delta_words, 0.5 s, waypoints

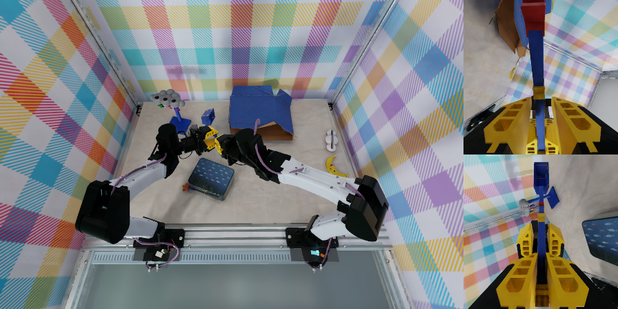R -59 596 402, -70 37 61, 10 90 -42, 11. L -74 617 447, 90 10 42, -9 -90 42, 29. Camera 850, -1 86 51, 100 2 0

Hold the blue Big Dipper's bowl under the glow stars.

R close 11 L left 36 down 3 near 19 tipnear 2 tipleft 2 open 27
